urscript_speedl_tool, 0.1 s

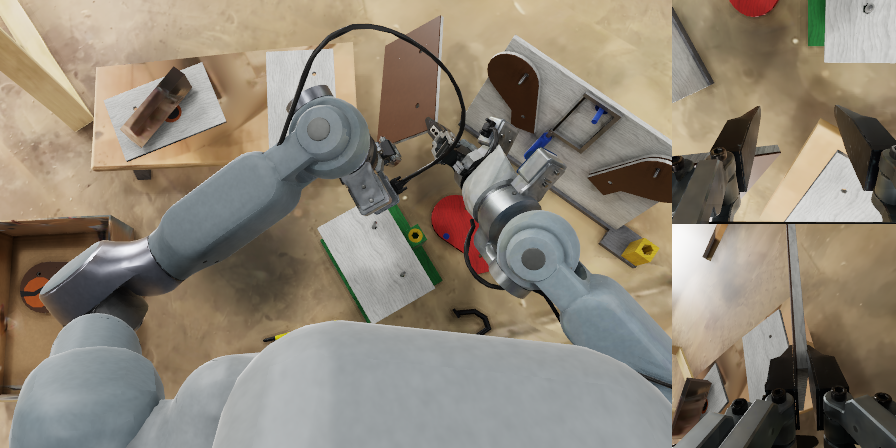R 148 876 336, -33 56 76, 77 62 -13, 8. L 72 950 279, 27 95 14, -84 31 -44, 48. Camera 1190, 0 98 20, 100 0 0

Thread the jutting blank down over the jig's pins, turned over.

speedl(in_tool([-0.174, 0.099, -0.127, 0.72, -0.41, 0.42]), a=5) # right
rq_move(255) # right
speedl(in_tool([0.035, 0.072, -0.021, -0.26, 1.03, -1.08]), a=5) # left
rq_move(92) # left
